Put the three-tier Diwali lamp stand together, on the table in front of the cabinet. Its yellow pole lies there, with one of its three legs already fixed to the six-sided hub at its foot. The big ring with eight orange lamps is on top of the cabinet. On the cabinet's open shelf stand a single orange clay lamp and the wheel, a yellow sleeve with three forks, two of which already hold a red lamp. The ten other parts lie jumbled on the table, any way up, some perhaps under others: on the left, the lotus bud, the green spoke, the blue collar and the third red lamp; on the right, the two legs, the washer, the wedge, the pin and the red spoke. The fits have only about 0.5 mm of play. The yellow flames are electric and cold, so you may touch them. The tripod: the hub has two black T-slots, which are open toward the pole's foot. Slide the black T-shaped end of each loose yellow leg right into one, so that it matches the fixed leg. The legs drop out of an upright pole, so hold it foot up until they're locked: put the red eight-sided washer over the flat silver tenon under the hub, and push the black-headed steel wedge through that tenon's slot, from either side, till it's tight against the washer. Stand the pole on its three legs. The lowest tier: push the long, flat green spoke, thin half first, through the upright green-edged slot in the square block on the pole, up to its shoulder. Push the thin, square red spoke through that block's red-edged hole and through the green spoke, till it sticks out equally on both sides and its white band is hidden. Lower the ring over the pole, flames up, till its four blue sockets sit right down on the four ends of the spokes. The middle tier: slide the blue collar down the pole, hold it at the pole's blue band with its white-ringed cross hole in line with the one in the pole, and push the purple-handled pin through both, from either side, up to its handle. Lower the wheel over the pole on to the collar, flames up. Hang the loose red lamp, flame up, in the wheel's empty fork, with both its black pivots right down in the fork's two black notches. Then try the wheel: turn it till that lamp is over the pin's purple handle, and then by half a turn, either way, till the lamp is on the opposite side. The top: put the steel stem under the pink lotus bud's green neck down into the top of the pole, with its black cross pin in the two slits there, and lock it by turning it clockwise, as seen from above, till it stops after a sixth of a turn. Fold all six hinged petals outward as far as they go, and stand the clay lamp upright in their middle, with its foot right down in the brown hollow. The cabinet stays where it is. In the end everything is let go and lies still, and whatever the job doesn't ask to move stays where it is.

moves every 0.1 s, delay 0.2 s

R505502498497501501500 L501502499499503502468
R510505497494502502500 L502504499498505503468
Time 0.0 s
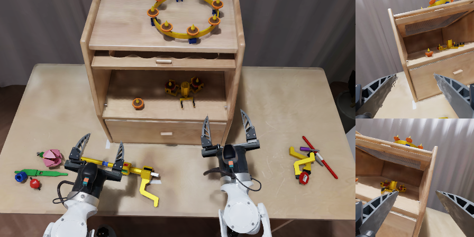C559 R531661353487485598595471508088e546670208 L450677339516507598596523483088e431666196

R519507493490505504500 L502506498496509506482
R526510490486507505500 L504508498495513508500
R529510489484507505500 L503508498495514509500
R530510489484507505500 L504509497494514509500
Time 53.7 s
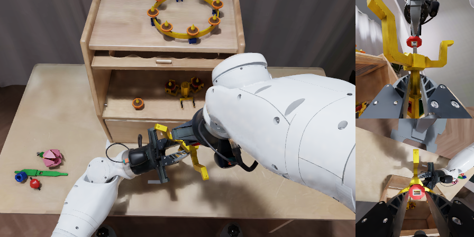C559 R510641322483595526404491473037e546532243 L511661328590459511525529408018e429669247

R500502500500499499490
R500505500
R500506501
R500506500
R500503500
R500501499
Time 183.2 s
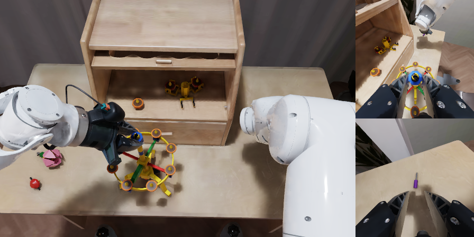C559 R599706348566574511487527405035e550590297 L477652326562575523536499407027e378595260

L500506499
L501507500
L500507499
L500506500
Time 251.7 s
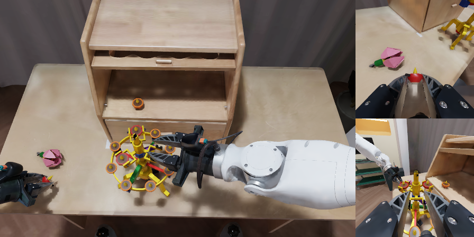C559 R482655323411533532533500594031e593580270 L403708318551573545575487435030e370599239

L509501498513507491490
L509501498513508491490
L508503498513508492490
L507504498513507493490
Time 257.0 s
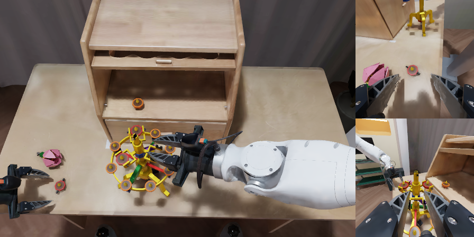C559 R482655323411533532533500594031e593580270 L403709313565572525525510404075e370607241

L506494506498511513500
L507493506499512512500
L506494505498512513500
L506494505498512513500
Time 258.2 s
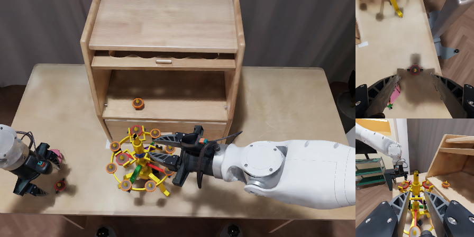C559 R482655323411533532533500594031e593580270 L406704318518598495474500403075e374605253

hold
hold
hold
L501503500500500500488
L502507500500500500489
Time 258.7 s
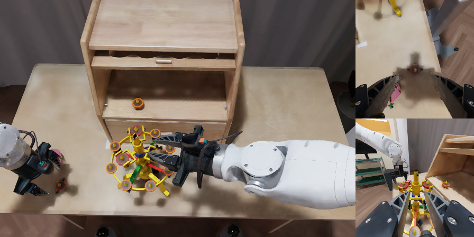C559 R482655323411533532533500594031e593580270 L407704318517598495473500404075e374605254

L502515499499500500494
L502519498
L502514498
L502511498
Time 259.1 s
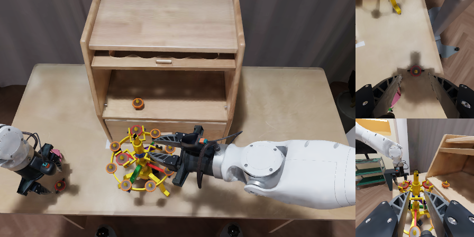C559 R482655323411533532533500594031e593580270 L407708318517598495473500404064e375606255

L502511499
L501512498
L501507498
L501506498
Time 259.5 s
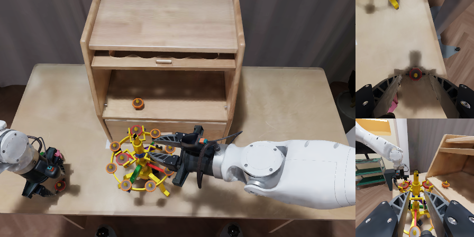C559 R482655323411533532533500594031e593580270 L408712318517598495473499404064e376607257

L501507499
L501509499
L501506499
L501505499
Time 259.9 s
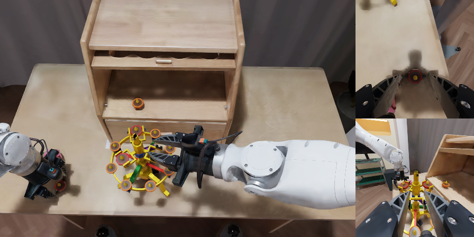C559 R482655323411533532533500594031e593580270 L409715317517598495473499404064e376608258

L501505499
L501504498
L501502499
hold
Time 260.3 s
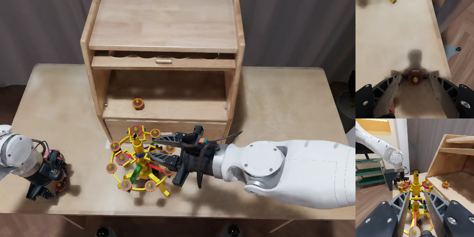C559 R482655323411533532533500594031e593580270 L409717317517598495473499404064e377609259

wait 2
L500501499500500500460
L500501499500500500460
L500500499500500500460
L500500499500500500460
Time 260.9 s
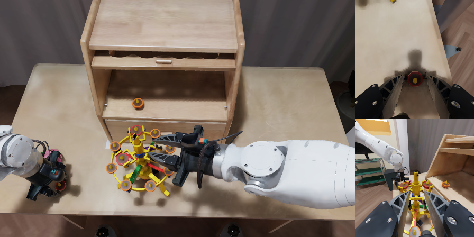C559 R482655323411533532533500594031e593580270 L409717317517598495473499404049e377609259

L500500499500500500460
hold
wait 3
R504499500500499497469 L500495500
R508499501500497494469 L500491500
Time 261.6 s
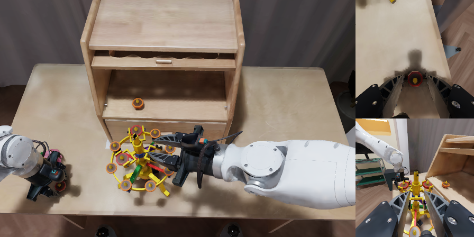C559 R482655323411533532533500594031e593580269 L409717317517598495473499404049e377609258

R515495503501495489483 L501478500
R521494505502493485500 L502467499
R520492506503494486500 L504463497
R517494506503495488500 L506464493
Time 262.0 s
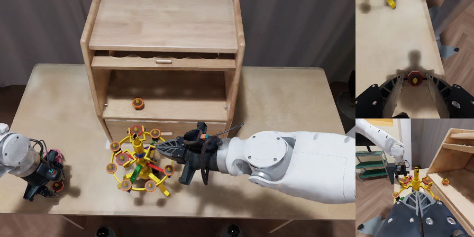C559 R487655322414544526527496596000e593576266 L409711316516598494473498404049e375607256

R515495504502494489500 L507465492
R510496504501497493500 L505478496
R510496504501497493500e500496496 L506478496501502500490
R513498501501495491500e499494496 L507470492
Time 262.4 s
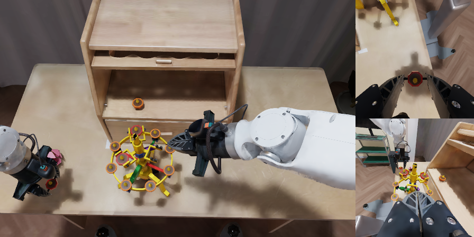C559 R494653324421557521518489598000e592569263 L411697312517598494473499404049e372603248

R513494505502495491500 L510464492
R510496503501497493500 L507475495
R511496503501497492500 L510476495
R513497502501495490500 L513471492
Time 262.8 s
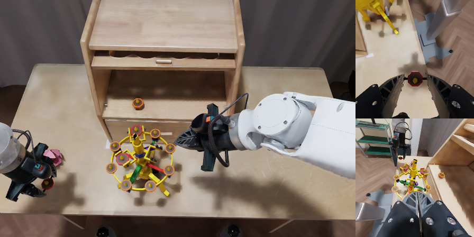C559 R498652325427566516510487599000e591565261 L413686309516599494472499404049e371601244

R514495505502495489500 L516466493
R510497504502497493500 L511476495
R510497503501496493500 L514478496501501499490
R514497501500495490500 L518474494
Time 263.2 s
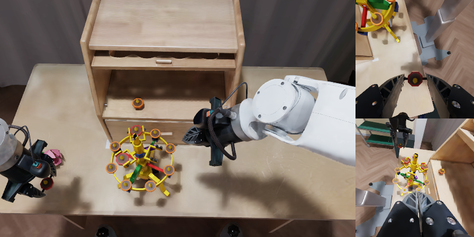C559 R503651325435575513502485599000e588561261 L418676306516599494472499404049e370600241

R515495504502495489500 L521469494
R510496504502497493500e497495499 L515478496
R510497503501497493500e496496500 L518480497501502500490
R512496502501495491500 L523477496
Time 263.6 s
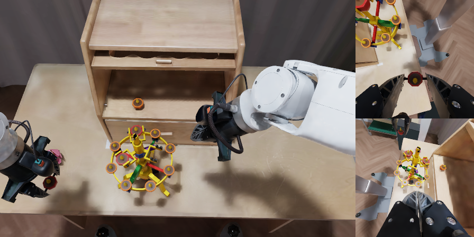C559 R508650326444582510493484598000e585557260 L424667303517598494472499404049e370598242

R514495504501495489500 L527474496
R510496503501497493500 L518481497
R510496503502496493500 L520483498
R513496502501495490500 L526481498500501500490
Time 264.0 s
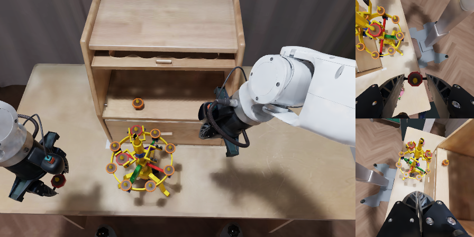C559 R513649326454589507485484598000e582554260 L433658301517598494471499404049e371596246

R514495503501495489500 L530478498
R510496503501497493500 L521485499
R510496503501497493500 L522487501
R513497503501495490500 L529485502500501499490e513478520
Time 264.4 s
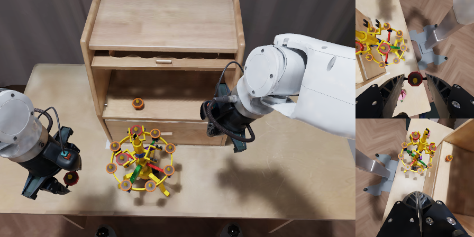C559 R518647327466594506477485596000e577551260 L444651301516598494470499404049e375591254

R514496503501495490500 L533483504e517473521
R509497502501497494500e497498500 L519490503
R506497502501498496500e499500500 L521493504
R505498501500498496500 L530492507500501500490
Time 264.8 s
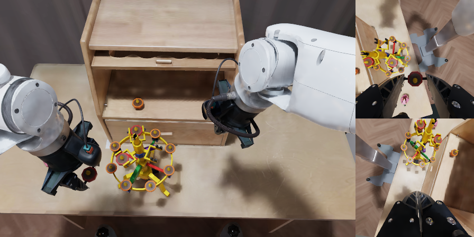C559 R523646328477597505469487594000e574548260 L454646301517598494469499405049e380585261

R506498501500498495500 L535492508e525478524
R503498501501498497500 L523494506e518479513
R501499501 L520499511
L527503515
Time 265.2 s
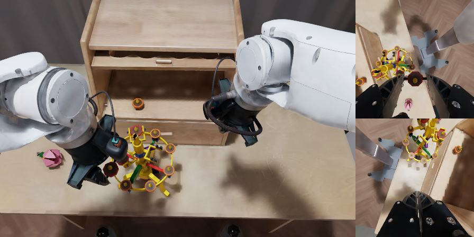C559 R525646328483598505466489593000e573548261 L466643303517598493468499405049e387579269

L532504516500501500490
L521501511e520490513
L517506513e519491511
L518512520
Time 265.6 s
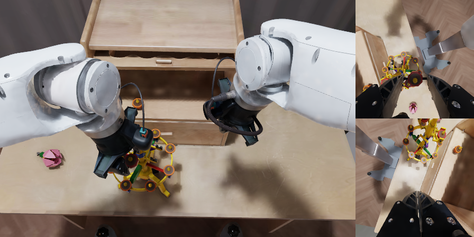C559 R525646328483598506466489593000e573548260 L476645308517598493468499405049e396576277

L519514519499501500490
L515511516
L510510513
L507511510
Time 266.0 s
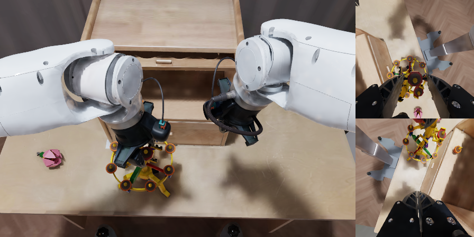C559 R525646328483598506465489593000e573548260 L484649315517598493467499406049e404576282

L506510508
L505508507e507498503
L504506506e506497502
L503504505
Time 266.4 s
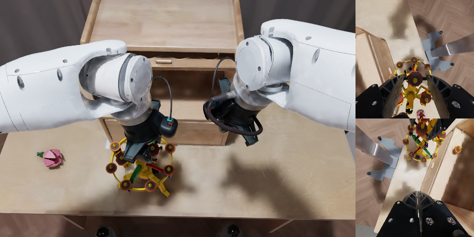C559 R525646328483598506465489593000e573548260 L487654319517598493467499406049e408577285

L503503504
L502505502
L501506501
L501505501
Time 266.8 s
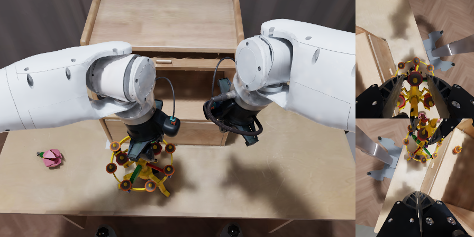C559 R525646328483598506465488593000e573548260 L488656321517598493467499406049e410577286

L501502501
hold
hold
hold
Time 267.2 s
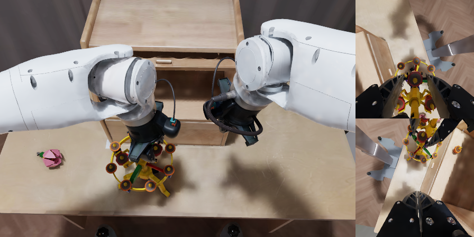C559 R525646328483598506465488593000e573548260 L488658321517598493467499406049e410578287

L500502501
L499504501500501501490
L499505500
L500504499
L500503500
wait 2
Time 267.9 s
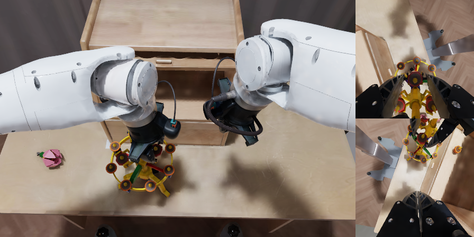C559 R525646328483598506465488593000e573548260 L488659321516598493466498406049e411579287

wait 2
L499501500
L499503500
L499504499
L500505499
L500506499
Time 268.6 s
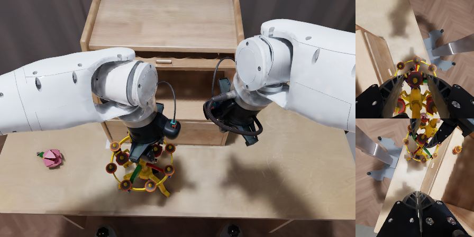C559 R525646328483598506465488593000e573548260 L487660321516598493466499406049e411579287

L500507499
L500505499
L500505499
L499507499
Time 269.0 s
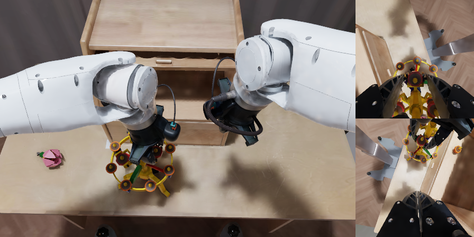C559 R525646328483598506465488593000e573548260 L487662321516598493466499406049e411580288

L499505499
hold
L500500500
hold
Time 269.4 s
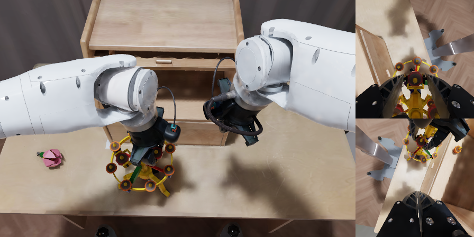C559 R525646328483598506465488593000e573548260 L488664321516598493466499406049e411581288

hold
hold
L500500500500500500514
L500500500500500500508
L500500500500500500506
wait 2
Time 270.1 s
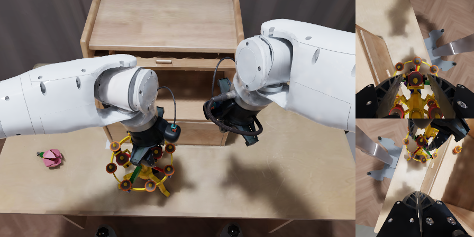C559 R525646328483598506465488593000e573548260 L488664321516598493466499406058e411581288

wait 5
L499495500
L498490500
L496479503
L495472503
R492501502499499499500 L485473506503501499490
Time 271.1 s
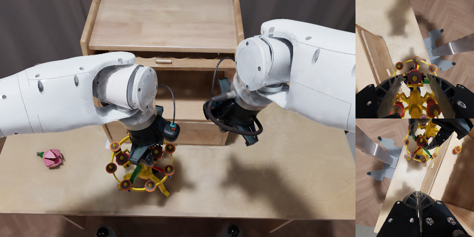C559 R525646328483598506465488593000e573548261 L487661321516598492466498406058e410580287

R483502503499498498500 L475478507505503498490
R485502502 L479487505504503499495
R480503503499497497500 L477492505504503499500
R471504506499497496500 L470493507505504499500
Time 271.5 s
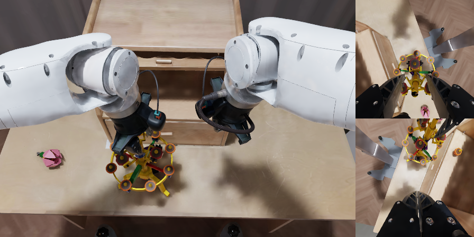C559 R522646329485599505464490593000e569547263 L480652324517598496464503407048e404576282

R465504505499496496500 L466492509506504499500
R476503503499497497500 L478494504504503499500
R475504504499497497500e483506516 L478495506503502499500
R469505506499496497500e478509519 L471496511505504499500
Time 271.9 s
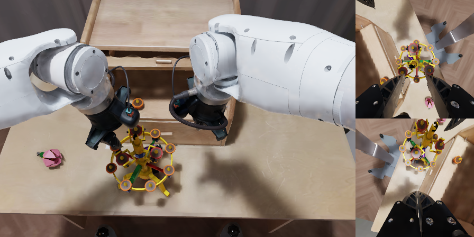C559 R511647331489599503459493591000e559547269 L468649327518598502459510410048e396575276

R463505505498495497500 L467495514505503499500
R475503503499497497500 L478496508503502499500
R477504504500497497500 L478498511503502499500
R474506504499497497500 L473500515504503499500
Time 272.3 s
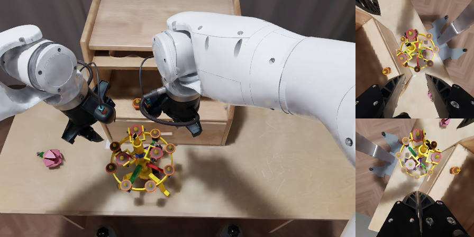C559 R499649333494600502454496589000e550550276 L457648331520598507454516413048e389577270

R469507504498496497500 L468500518504502500500
R479505503499498498500 L479500512
R487509502e493510509 L480503513502500500500
R492513501500499499500e496511510 L474506518502501500500
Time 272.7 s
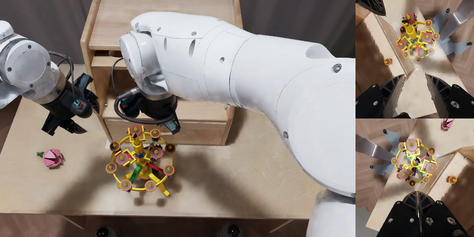C559 R489651334499600500450499587000e540553280 L447648336521597511451520415048e385579267

R491516500 L470508521502501500500
R493511500 L480505514
R497512501 L481508513
R498514502 L476512518501500500500
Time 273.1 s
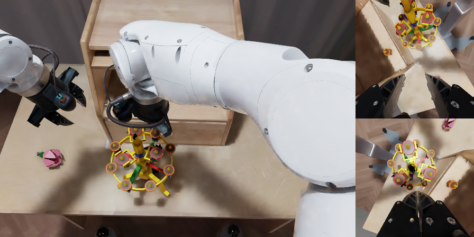C559 R486656335500600500449500586000e537556283 L437650343520597513448522417048e384581266

R498517501 L472515520502500501500
R499512501 L481509513
R495507503 L482512511500499501500
R491504507 L478518514499499502500
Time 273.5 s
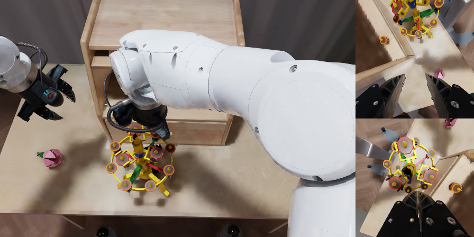C559 R485661335499600500449499586000e536559285 L427654349520597515448523418048e384583267

R489504507 L474522514
R492503504 L483514510
R490502503 L483516506499498502500
R487501504 L480522506499498503500
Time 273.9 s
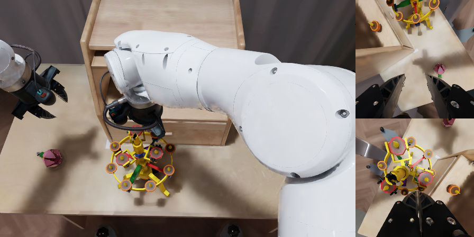C559 R482663338500600501449499586000e533562286 L419661354518597514448521418048e386586270

R484500504 L476528505498497503500
R489500502 L484519503499498502500
R490500500 L485519499498498502500
R490500499 L482524497497497503500
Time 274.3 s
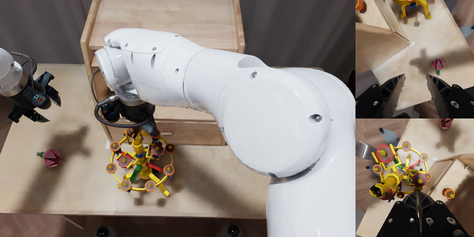C559 R477663340500600501449499586000e529564287 L411670356514598512449518416048e387589272

R488501499e494508504 L479530495497496504500
R492501499e497507504 L487520497499498502500
R492501498 L487520493498498502500
R492500498 L484524490497497503500
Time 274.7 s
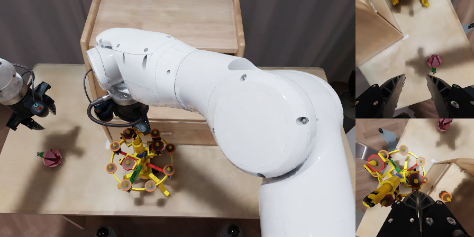C559 R474663340500600501449499586000e527566288 L404680355509599509452513413048e388592274

R492500497 L481530486496496503500
R494500498 L488520491498497502500
R496500498 L489518490498497503500
R497500498 L489519490498497502500
